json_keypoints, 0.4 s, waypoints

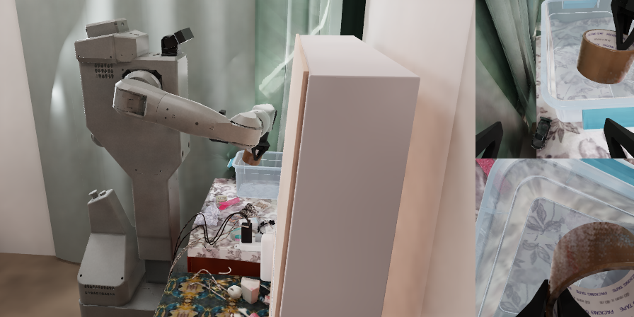R 422 157 182, -23 6 -97, -30 94 13, 7. L 278 289 226, 84 -6 -53, -8 -100 -1, 90. Camera 560 -1747 873, -11 93 -34, 99 12 0
{"right": {"points": [449.6, 149.6, 298.2, 425.7, 144.0, 180.0, 417.4, 169.8, 183.6]}, "left": {"points": [177.0, 297.0, 290.2, 273.8, 234.6, 225.8, 282.8, 343.8, 226.8]}}

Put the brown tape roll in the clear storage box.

{"right": {"points": [452.6, 179.0, 200.1, 425.5, 178.9, 82.8, 417.0, 196.6, 86.4]}, "left": {"points": [177.0, 297.0, 290.3, 273.9, 234.7, 226.0, 282.9, 343.6, 227.0]}}
